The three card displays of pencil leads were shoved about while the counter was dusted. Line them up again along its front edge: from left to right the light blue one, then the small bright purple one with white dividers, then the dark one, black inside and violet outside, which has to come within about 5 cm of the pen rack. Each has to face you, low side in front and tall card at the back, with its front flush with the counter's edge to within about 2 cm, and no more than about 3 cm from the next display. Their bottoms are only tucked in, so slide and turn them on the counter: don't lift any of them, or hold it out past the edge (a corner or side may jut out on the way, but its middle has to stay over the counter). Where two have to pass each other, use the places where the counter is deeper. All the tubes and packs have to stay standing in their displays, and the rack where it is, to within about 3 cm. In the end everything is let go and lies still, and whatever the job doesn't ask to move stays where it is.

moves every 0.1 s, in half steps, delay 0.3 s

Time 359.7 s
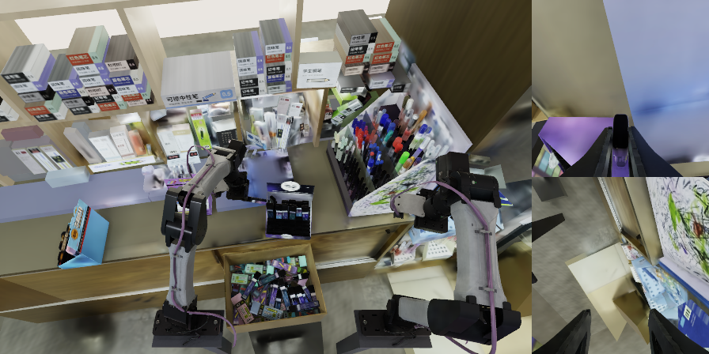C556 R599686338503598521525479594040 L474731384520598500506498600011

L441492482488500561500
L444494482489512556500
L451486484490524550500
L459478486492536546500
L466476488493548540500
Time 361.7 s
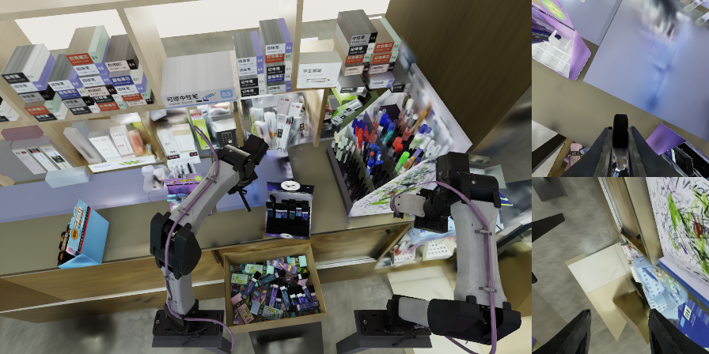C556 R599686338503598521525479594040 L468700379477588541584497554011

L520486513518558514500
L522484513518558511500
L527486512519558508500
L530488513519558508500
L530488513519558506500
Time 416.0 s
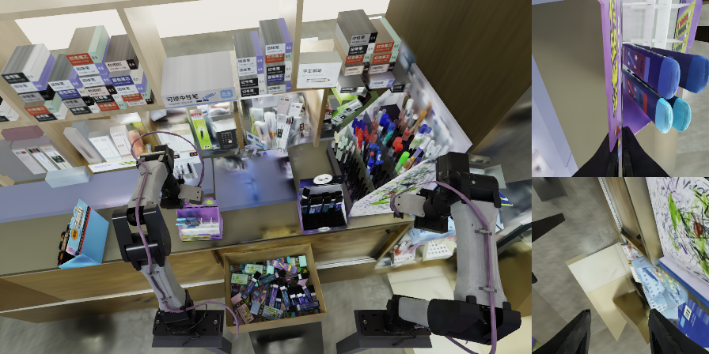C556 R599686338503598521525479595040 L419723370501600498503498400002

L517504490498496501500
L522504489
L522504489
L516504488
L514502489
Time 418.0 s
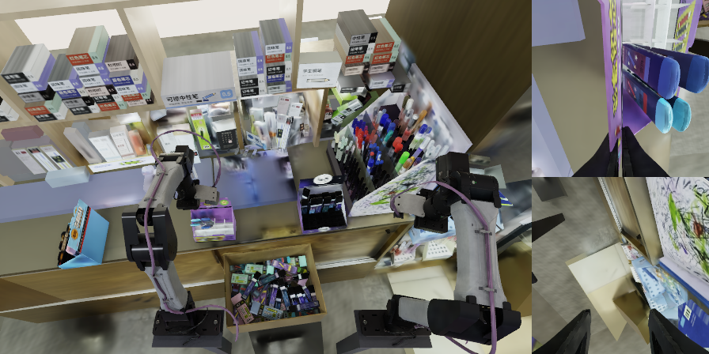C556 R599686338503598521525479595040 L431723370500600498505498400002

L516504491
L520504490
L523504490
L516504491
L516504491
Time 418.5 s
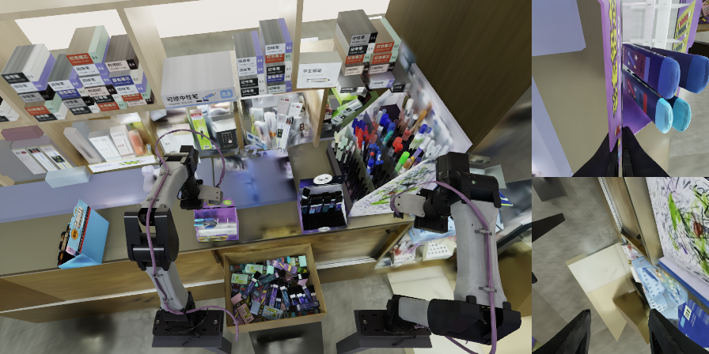C556 R599686338503598521525479595040 L434723370500600498505498400002

L517504492499496498500
L520504493
L522502493
L517502492
L517502492
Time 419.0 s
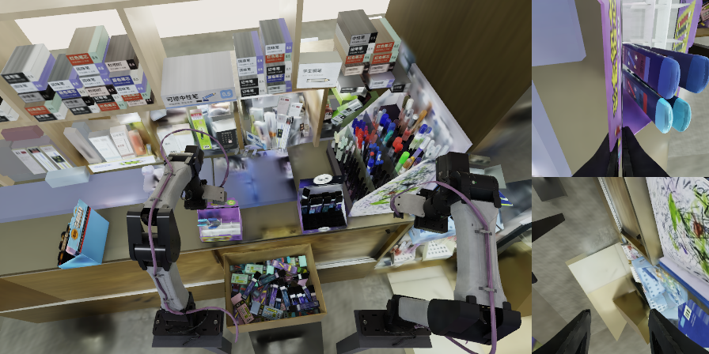C556 R599686338503598521525479595040 L437723369500600498505498400002

L518502494
L521504494
L524502495
L516502495
L518502497
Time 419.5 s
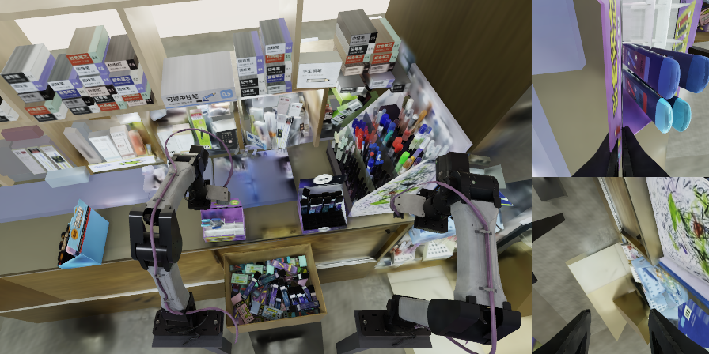C556 R599686338503598521525479595040 L440723369500600498506498400002

L518502497499496498500
L522502499
L523502498
L517502500
L517504500
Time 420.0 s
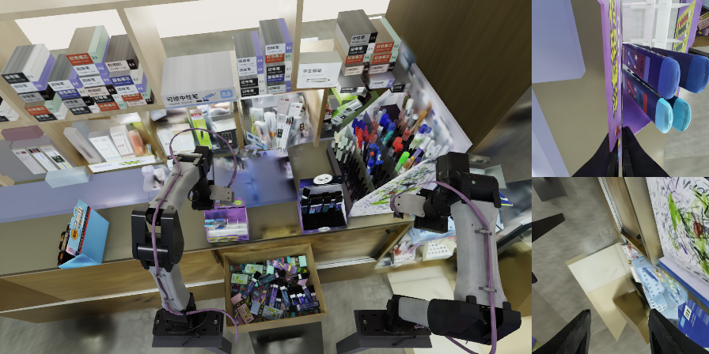C556 R599686338503598521525479595040 L443723369500600498506498400002

L519504498
L522504499
L523506498
L519506498
L518508497497496500500
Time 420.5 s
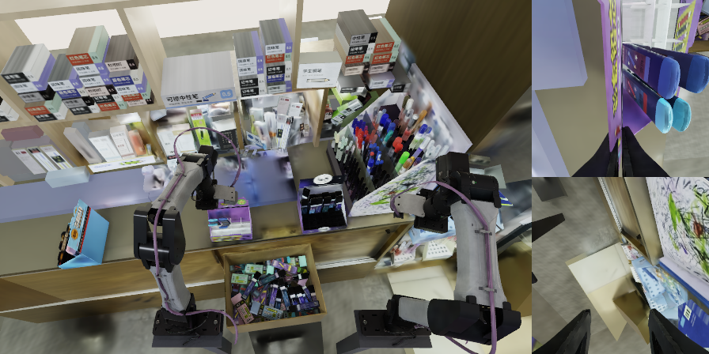C556 R599686338503598521525479595040 L446723369500600499507499400002

L518510497
L520510497
L522510499
L517510500
L516512501
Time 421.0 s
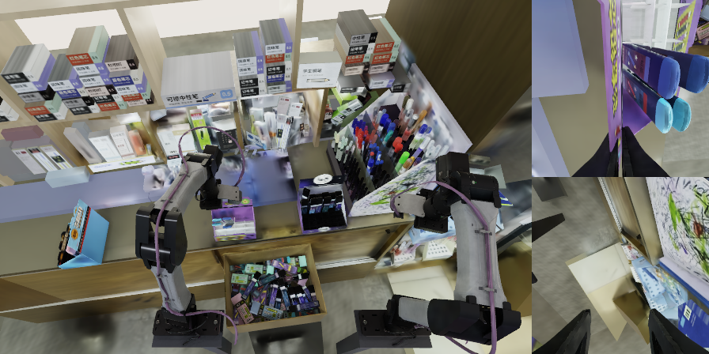C556 R599686338503598521525479595040 L450722369500600500507500400002

L516514498494496499500
L519516498494496499500
L523514498494498499500
L519514498
L519514498
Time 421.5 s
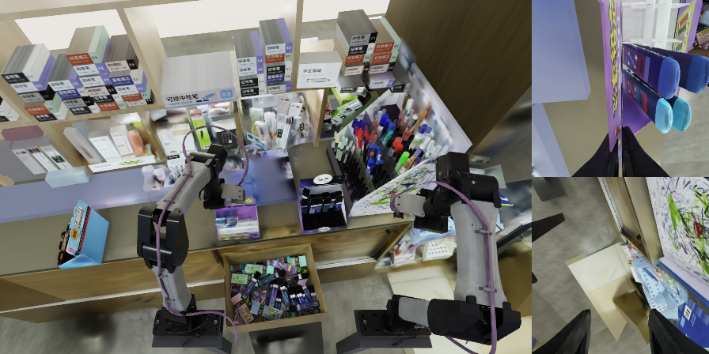C556 R599686338503598521525479595040 L453722369500600501508501400002

L519514498494498499500
L520514497494498499500
L523514498494498499500
L518514497494498499500
L517514500494496499500
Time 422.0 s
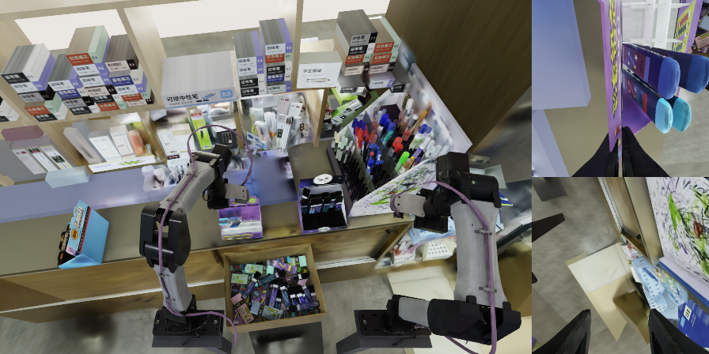C556 R599686338503598521525479595040 L456722369500600501508501400002

L519516498494496499500
L522516499494498499500
L524516499494498499500
L519514498
L517514500
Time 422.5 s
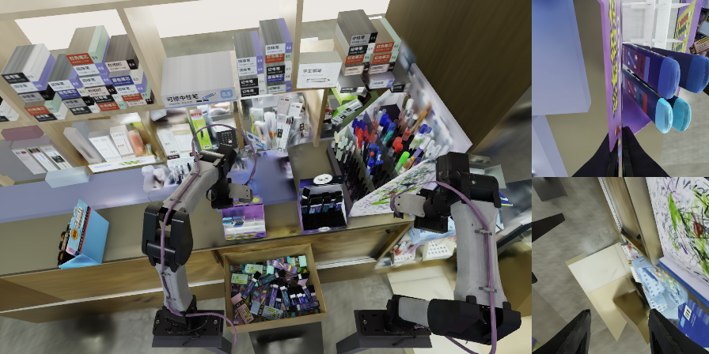C556 R599686338503598521525479595040 L459722370500600501509501400002

L519514498494498499500
L522514499
L524514499
L519514496494498499500
L518514497496496501500
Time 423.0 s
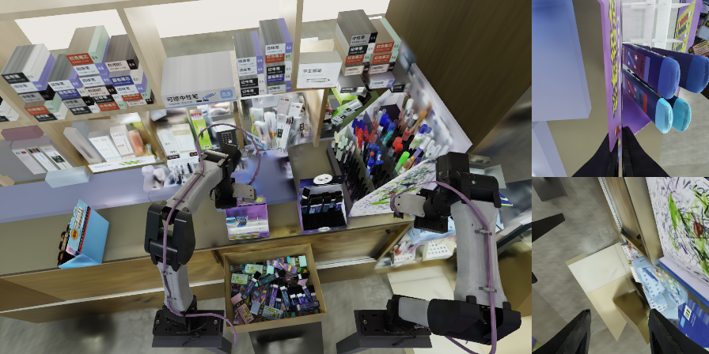C556 R599686338503598521525479595040 L462722370500600501509501400002

L520514497496496501500
L522514499496498501500
L523516500496498501500
L516516501494498502500
L514516499494498502500
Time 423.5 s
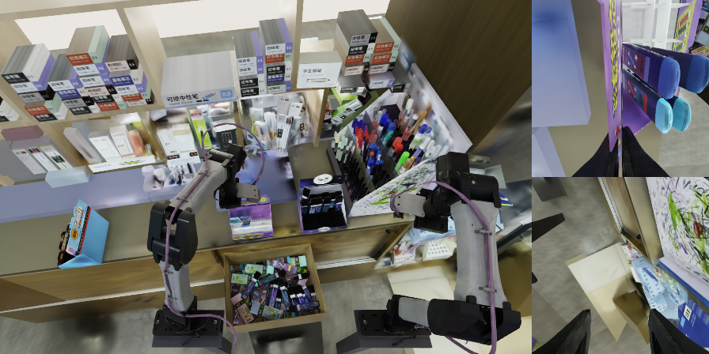C556 R599686338503598521525479595040 L465721370500600501510501400002

L517514500494498502500
L519514498
L522514499
L516516498
L515516496
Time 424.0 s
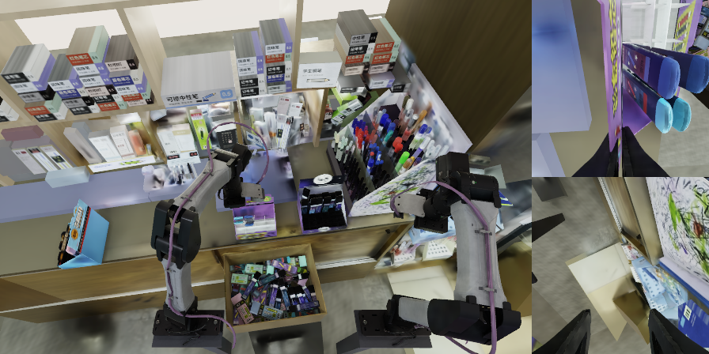C556 R599686338503598521525479595040 L468721370500600500510500400002

L516516498496496501500
L519516498
L521516502
L517516500
L517516500
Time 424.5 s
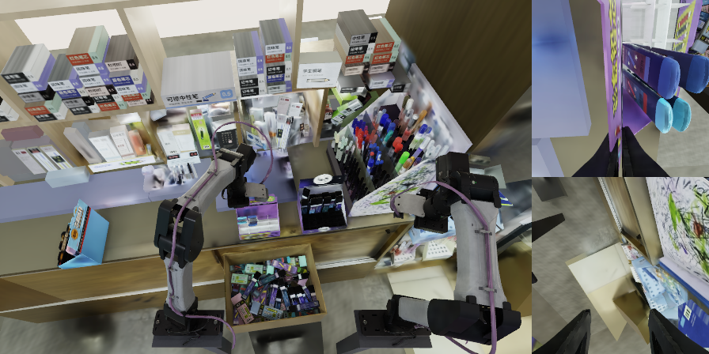C556 R599686338503598521525479595040 L471721370500600500510500401002

L517516500
L520514500
L523516500
L517516500
L517516500494498502500
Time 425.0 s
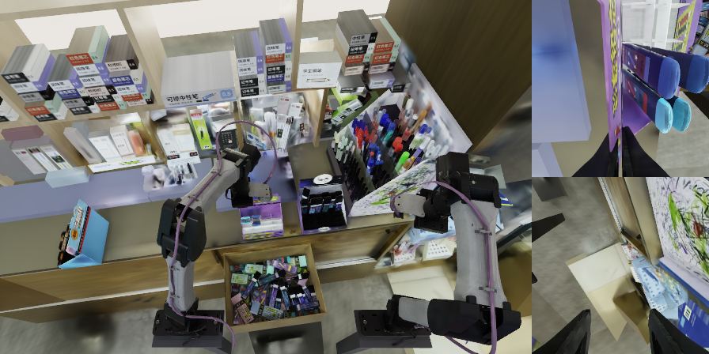C556 R599686338503598521525479595040 L474721370500600500511500401002

L517516500494496502500
L520516500
L520516497
L515516496
L516516498
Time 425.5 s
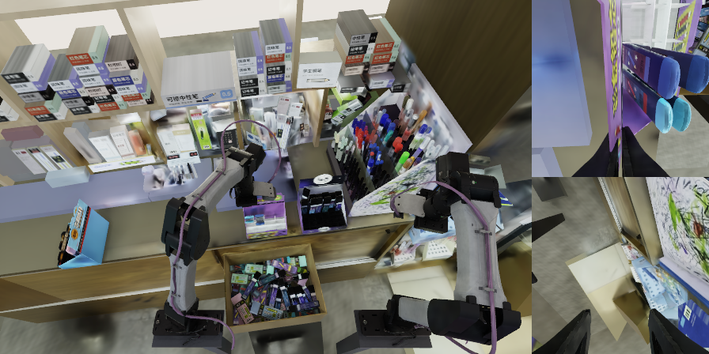C556 R599686338503598521525479595040 L477721371500600500511500401002

L517516500
L522516499
L522516499
L516518498
L516518498
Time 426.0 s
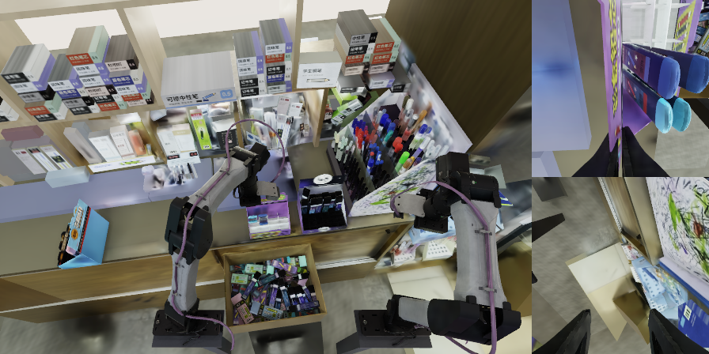C556 R599686338503598521525479595040 L480721371500600500512500401002

L517518500497498502500
L522518499500498503500
L522518499
L520518500
L520518503501498504500
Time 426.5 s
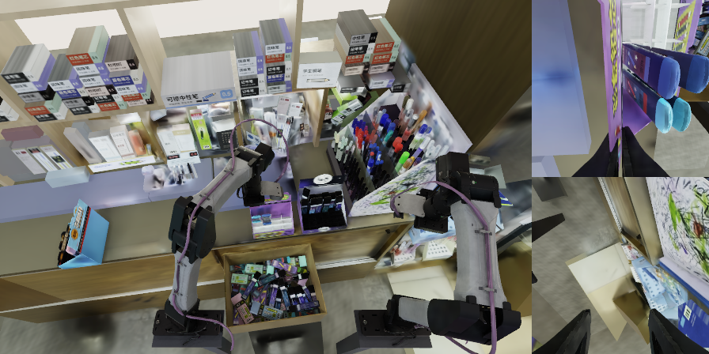C556 R599686338503598521525479595040 L483721371500600500512500401002

L520518503
L516518501
L511518502
L504518502
L502516503
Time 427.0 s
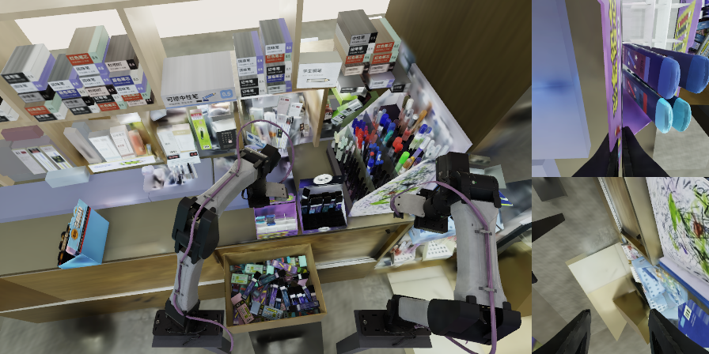C556 R599686338503598521525479595040 L487721370499600501512501401002

L502516503
L502518503
L502516503
L503510500
L503504500
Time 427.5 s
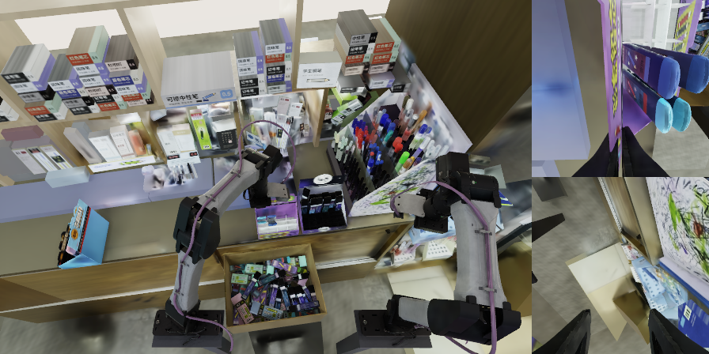C556 R599686338503598521525479595040 L487722370498600501512501401002

L503504500
L503504500
L503504500
L503504500
L503504500
L501504502
L501504502
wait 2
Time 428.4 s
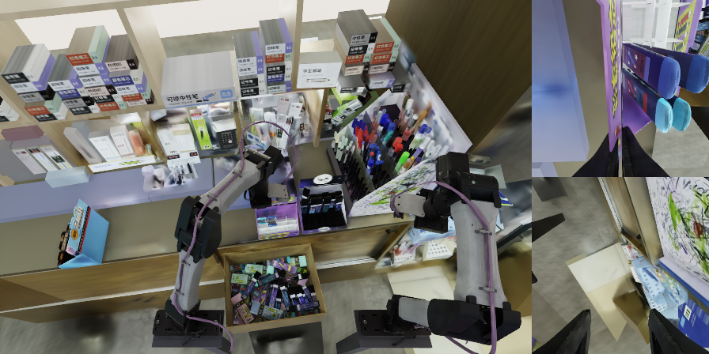C556 R599686338503598521525479595040 L488723370498600501513501401002

L498502501500500500529
L500502500500500500529
L499502498500500500517
L498500497
L496498495
L494498495
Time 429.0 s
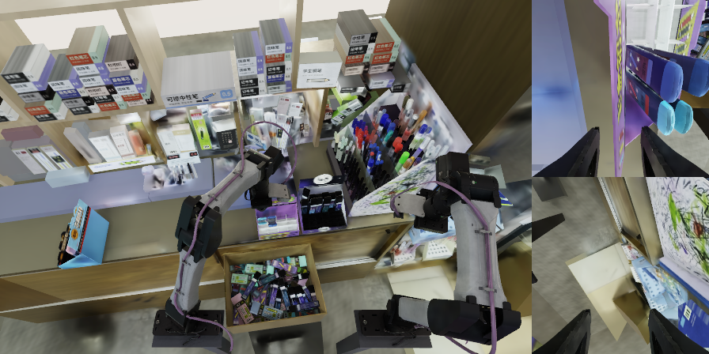C556 R599686338503598521525479595040 L488723371498600501513502401030

L495488496502500499500
L495476496503500498500
L495450496511500494500
L496424498517500490500
L492412499517498490500
L486412498516498491500
L459426496511488494500
L435434496508482497500
L435444496508480497500
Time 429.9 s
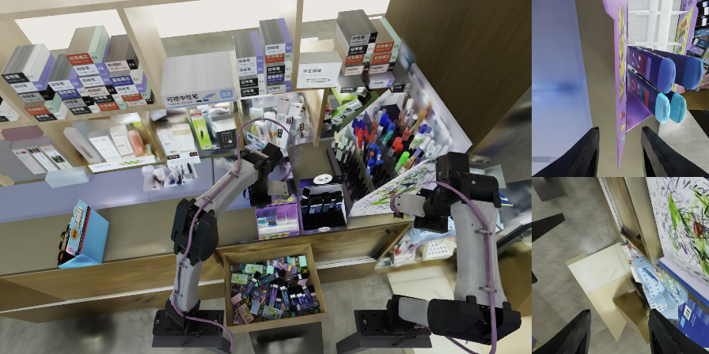C556 R599686338503598521525479595040 L488717371501600506513506401030

L422452493507476500505
L417460490506476501505
L407464490506472501500
L426466495506478501500
L425468494507478500500
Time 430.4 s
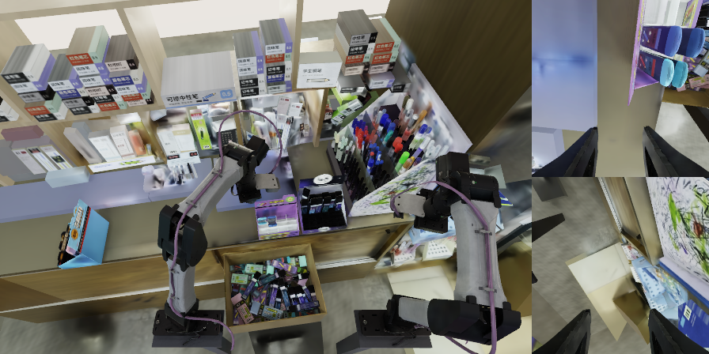C556 R599686338503598521525479595040 L479709371502599510523509403033

L424470492507476500500
L412470489507472500500
L429468498510478500500
L429470498510478500500
L424474495510476500500
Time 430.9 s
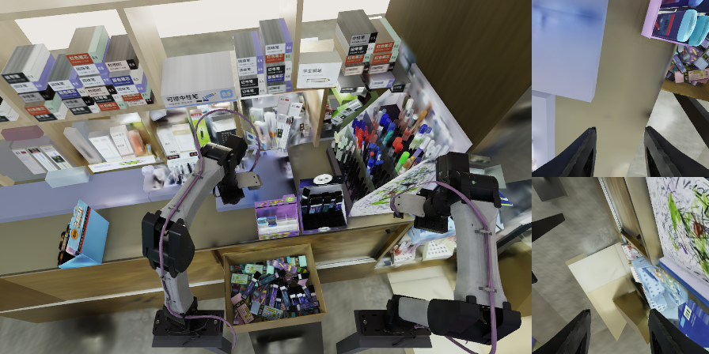C556 R599686338503598521525479595040 L464707369500600510537509408034

L411476492509472498500
L429474496510478500500
L432472499512480499500
L429474498512478499500
L414476495512474499500
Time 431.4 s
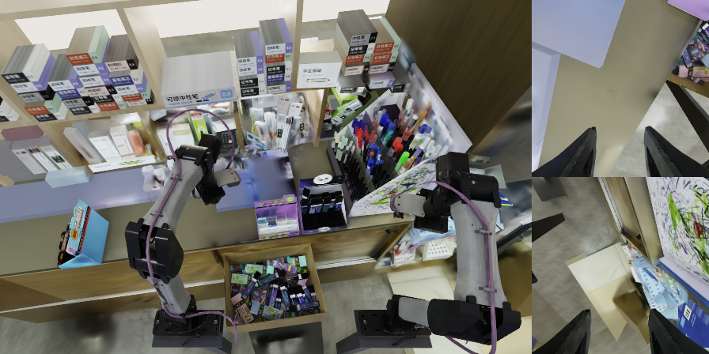C556 R599686338503598521525479595040 L448704368498599511552511415034

L430478497510480500500
L435476496512482499500
L432478496512482499500
L416478495512476499500
L435478496512482499500
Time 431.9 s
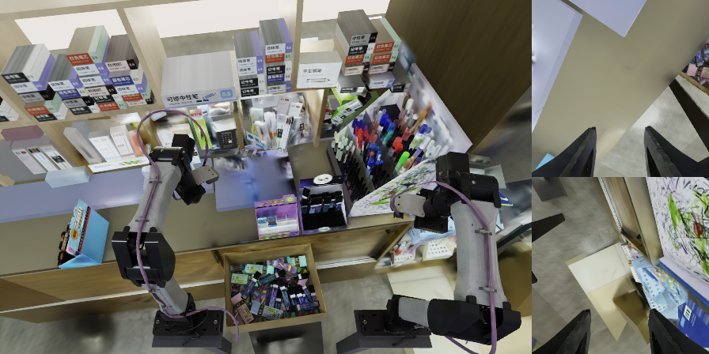C556 R599686338503598521525479595040 L434702368496599514565513425034

L438478497512484499500
L433478498512484499500
L418476497513478498500
L436476498512484499500
L438476501514486499505
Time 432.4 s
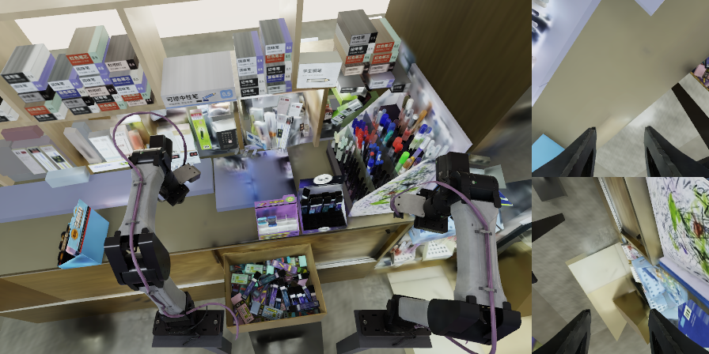C556 R599686338503598521525479595040 L421702367495599515576513436034

L435474504514484499505
L419472506516480498500
L433474508516484501500
L436478511514486499500
L430486510512484499500
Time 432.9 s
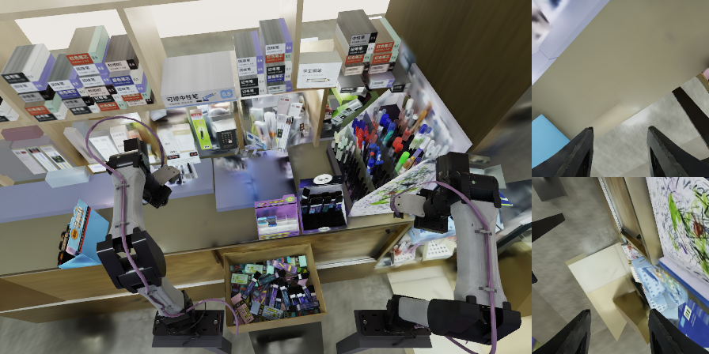C556 R599686338503598521525479595040 L406701364494599516585513449039

L414486509513480498500
L432486509512484499500
L434486509512486499500
L430484510513484500500
L416484511514480499500
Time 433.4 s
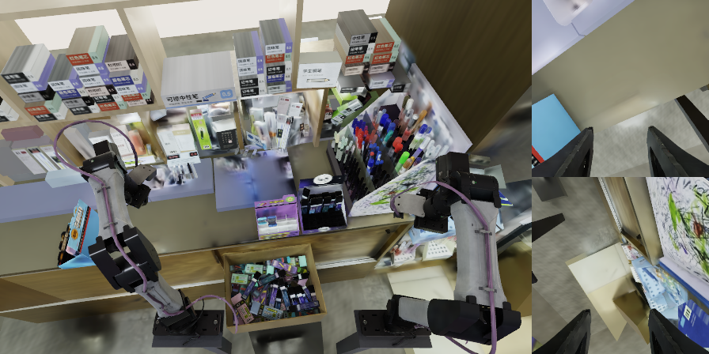C556 R599686338503598521525479595040 L391700363492598519592514464039

L429486506512484499500
L430486507512484499500
L427486510512482499500
L414486509513478498500
L432490503510482497500
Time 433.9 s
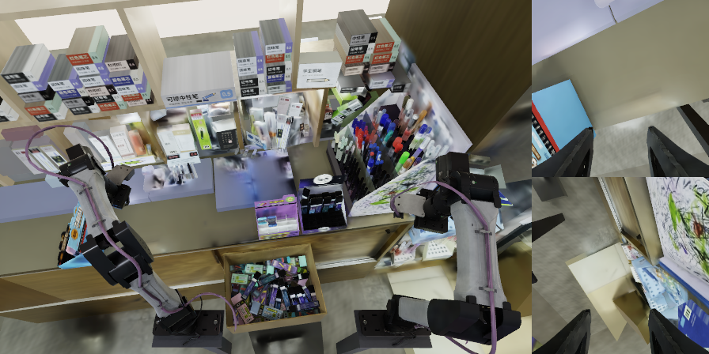C556 R599686338503598521525479595040 L377700363491597521596514477039

L436492498510480497500
L433490500510480497500
L418486504512476496500
L433490500510480497500
L443496498509482496500
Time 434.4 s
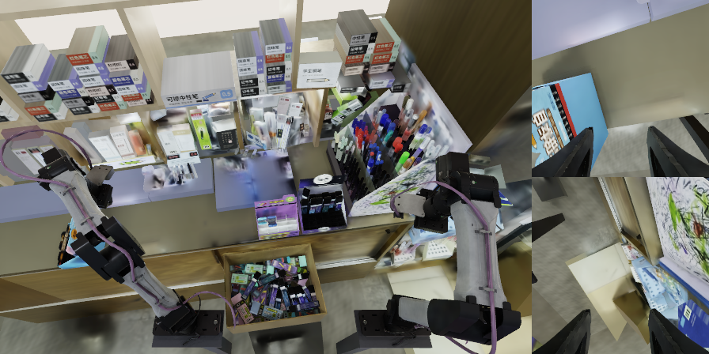C556 R599686338503598521525479595040 L363700363489596524599514490039

L456496498508486494500
L450490503510486497500
L452492499508486497500
L462494496506486495500
L474494499505490496500
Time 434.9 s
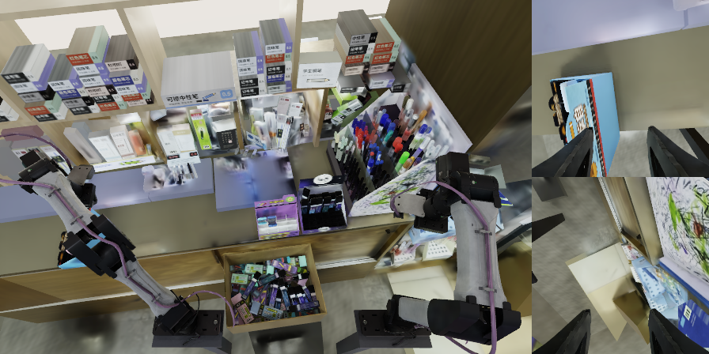C556 R599686338503598521525479595040 L351700363487596527599513502039

L482494499505492496500
L482494499506494498500
L479494498506494498500
L476496498506494498500
L474496499506492498500
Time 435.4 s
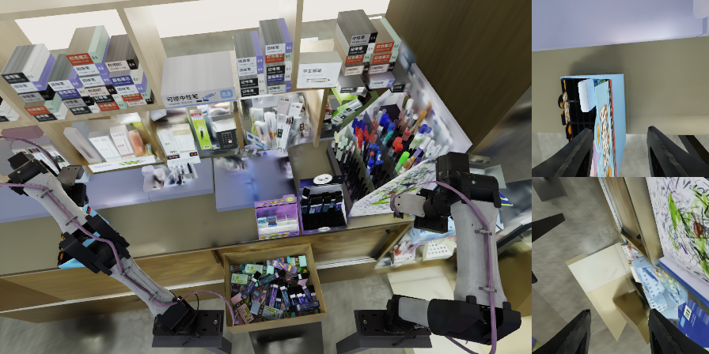C556 R599686338503598521525479595040 L345700363487595527599511509039

L479496498504494499500
L486494498504496499500
L492494499
L493492500
L493492500
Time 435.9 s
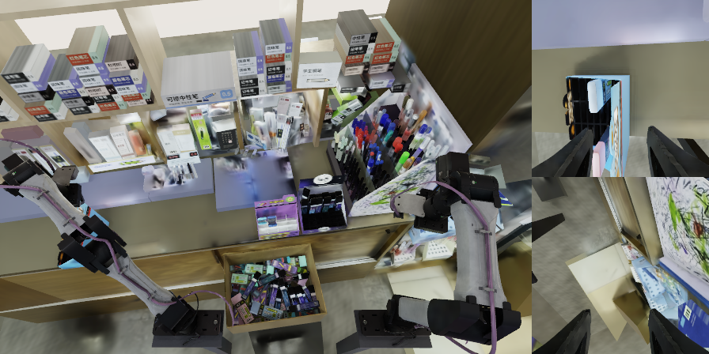C556 R599686338503598521525479595040 L341700363487595528599510512039

L493492500
L494496499
L497498500
hold
hold
